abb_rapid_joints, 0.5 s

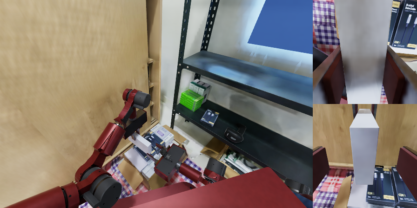R joints 112 -65 -137 -112 3 33 30, 436 -82 471, 77 60 -21, 61 -79 0, 66. L joints -129 -136 111 -56 18 111 -77, 543 -2 481, 0 0 -100, 61 -80 0, 28. Torso joints 174. Base. Head -14 40. Camera 89 -14 1088, 74 -18 -64, -24 -97 0
T_ROB_R: MoveAbsJ [111.8,-65.4,-137.4,-112.3,3.3,33.1,29.9], vmax, fine, tool0;
T_ROB_R: g_MoveTo 65.9;
T_ROB_L: MoveAbsJ [-129.2,-135.7,110.6,-56.2,18.3,110.7,-77.4], vmax, fine, tool0;
T_ROB_L: g_MoveTo 27.9;
Set_torso [173.9];
Set_base [0.0,0.0,0.0];
Set_head [-13.9,40.0];

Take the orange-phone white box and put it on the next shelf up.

T_ROB_R: MoveAbsJ [116.7,-69.9,-139.5,-104.0,3.3,31.1,30.0], vmax, fine, tool0;
T_ROB_R: g_MoveTo 65.0;
T_ROB_L: g_MoveTo 0.0;
